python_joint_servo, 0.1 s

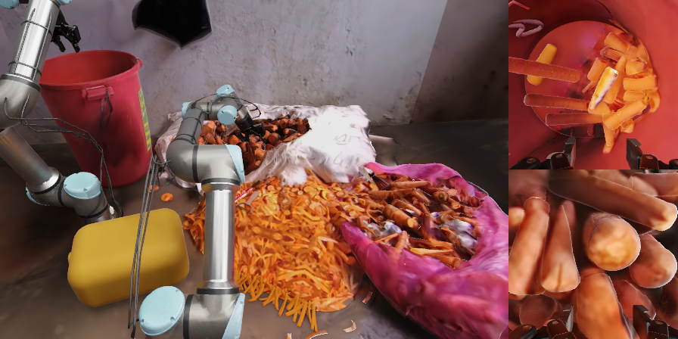R joints -40 -145 -38 -83 62 -168, 749 170 178, 41 -26 -88, 51 -74 45, 64. L joints 132 -105 65 -67 -89 -3, 180 666 614, 20 20 -96, -71 71 0, 56. Camera -88 -784 982, 52 61 -61, 76 -65 0
right.servo_j([-0.695, -2.531, -0.670, -1.440, 1.075, -2.933])
right.gripper.move(0.064)
left.servo_j([2.299, -1.831, 1.138, -1.169, -1.556, -0.049])
left.gripper.move(0.056)

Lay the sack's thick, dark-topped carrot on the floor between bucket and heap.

right.servo_j([-0.699, -2.539, -0.681, -1.426, 1.077, -2.938])
